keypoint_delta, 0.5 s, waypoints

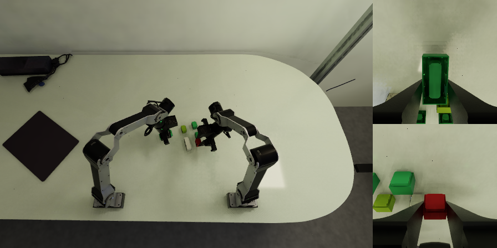R 77 888 371, -50 85 -12, 24 0 -97, 31. L -83 886 413, 18 98 7, -30 -2 96, 31. Camera 943, 1 88 47, 100 -2 0

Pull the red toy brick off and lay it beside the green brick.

R507529494505507518514506483 L584535509417500464408499488
